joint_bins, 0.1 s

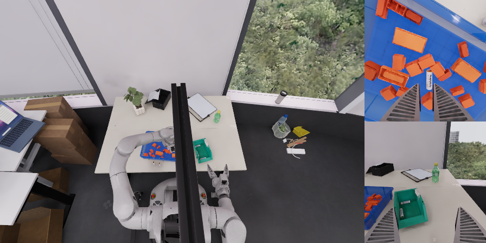R joints -143 5 9 -167 5 -25 6, 356 -267 191, 93 -2 -37, -2 -100 0, 119. L joints -28 22 122 -85 8 -2 -60, 587 90 51, 24 9 -97, -37 93 0, 26. Camera -92 4 1378, 57 -2 -82, -1 -100 2

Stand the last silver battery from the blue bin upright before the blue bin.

128 128 128 128 128 128 128 253 130 127 129 129 129 129 129 56
